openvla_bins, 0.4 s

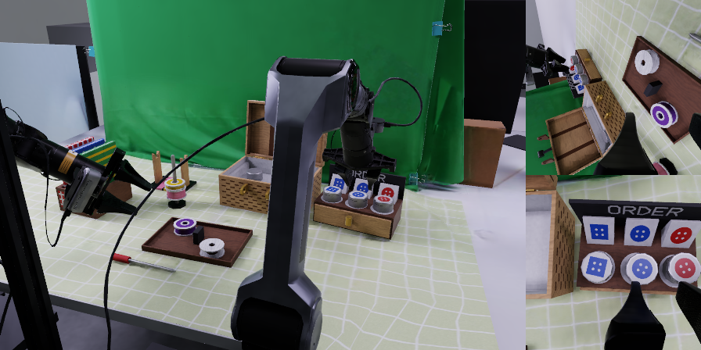R 207 13 896, 22 62 75, 90 17 -40, 39. L -243 45 818, 83 44 34, -54 79 30, 54. Camera 490, 0 -92 -39

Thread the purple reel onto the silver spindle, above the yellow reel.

85 130 123 130 124 126 77 133 129 135 102 102 119 146
